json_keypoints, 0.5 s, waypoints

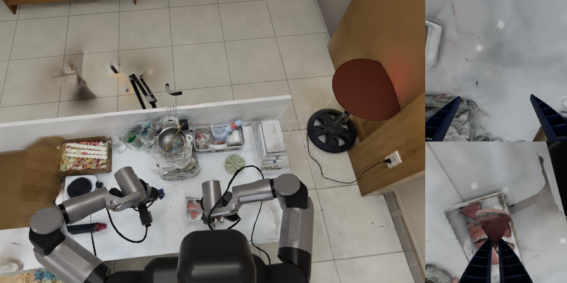R 273 -26 87, -1 0 -100, -92 39 1, 8. L 326 240 137, 0 0 -100, -28 96 0, 102. Camera 77 -20 1347, 39 -2 -92, -5 -100 0
{"right": {"points": [273.5, -25.7, 206.9, 285.7, -31.5, 86.8, 259.7, -20.4, 87.0]}, "left": {"points": [325.9, 240.3, 256.9, 309.6, 298.8, 136.8, 343.2, 181.9, 136.9]}}

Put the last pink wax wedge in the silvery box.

{"right": {"points": [276.9, -25.2, 203.0, 288.6, -30.7, 83.1, 265.8, -21.0, 83.0]}, "left": {"points": [325.7, 240.4, 256.9, 309.3, 299.2, 136.9, 343.0, 181.8, 137.0]}}
